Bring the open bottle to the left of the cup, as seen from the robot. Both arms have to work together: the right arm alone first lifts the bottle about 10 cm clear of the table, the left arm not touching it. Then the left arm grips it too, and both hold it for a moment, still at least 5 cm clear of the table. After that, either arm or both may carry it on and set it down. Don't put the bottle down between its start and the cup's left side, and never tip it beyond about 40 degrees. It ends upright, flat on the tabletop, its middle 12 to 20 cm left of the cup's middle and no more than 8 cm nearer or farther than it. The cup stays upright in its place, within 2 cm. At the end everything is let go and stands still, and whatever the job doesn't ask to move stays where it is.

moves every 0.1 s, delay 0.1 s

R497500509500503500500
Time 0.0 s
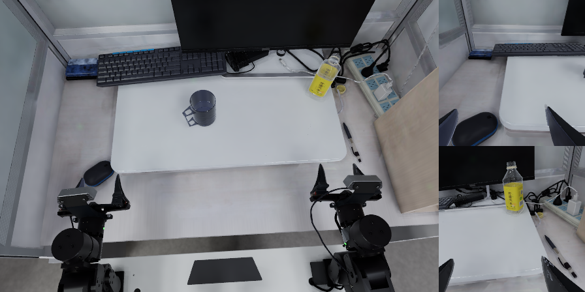C567 R578670307494513599599512505087 L427670299490515598599497510088

R494500518499506499500
R491497532501512499500
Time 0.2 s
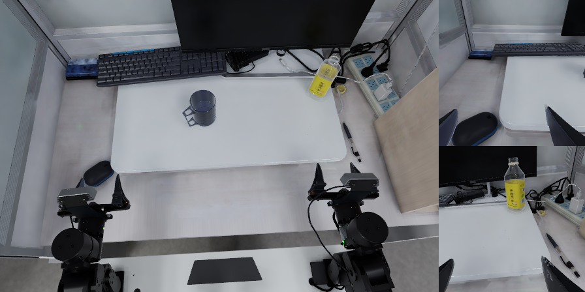C567 R576672309494517598599511504087 L427670299490515598599497510088

R490493541503516500500
R488490549506520501500
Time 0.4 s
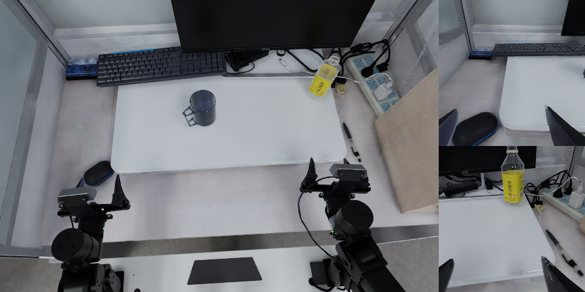C567 R574676315501522598600507497087 L427670299490515598599497510088

R487490553508521502500
R485498554506521501500
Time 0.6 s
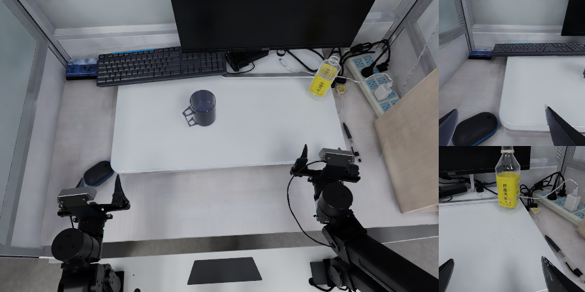C567 R572676324513521597599504486087 L427670299490515598599497510088

R486504552504521501500
R490509552502520500500
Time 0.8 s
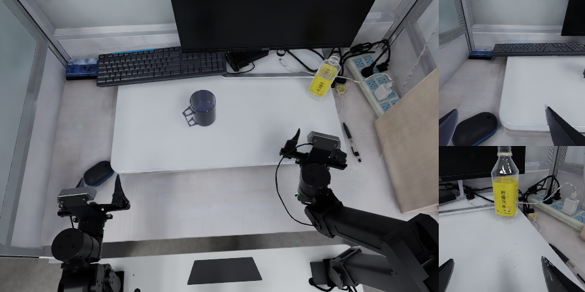C567 R568677335525519595596503474087 L427670299490515598599497510088

R493512552500520500500
R501511548499518499500
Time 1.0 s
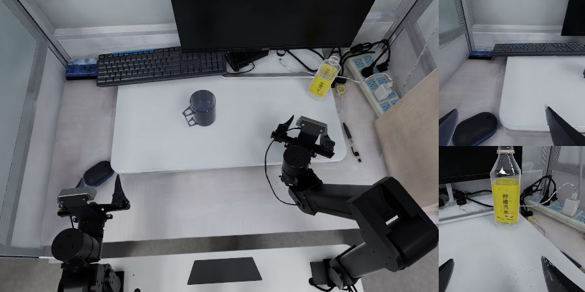C567 R566679346537518591593503462087 L427670299490515598599497510088

R509511542498517499500
R514508530499514499500
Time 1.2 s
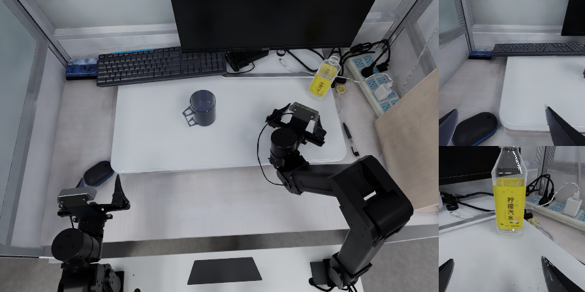C567 R566682357549518585587502450087 L427670299490515598599497510088

R514506521499510499500
R509502509499506499500
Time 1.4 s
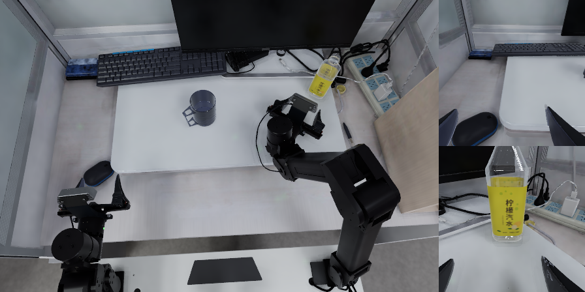C567 R568683361553518583584501446087 L427670299490515598599497510088

R505500503
R502500500
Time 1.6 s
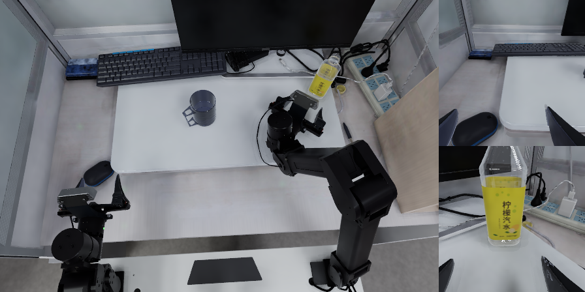C567 R570683363556519581582500443087 L427670299490515598599497510088

R501500500
hold
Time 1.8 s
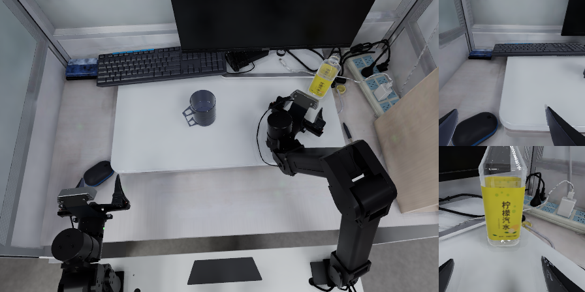C567 R570683363556519581582500443087 L427670299490515598599497510088

R502499499
hold
hold
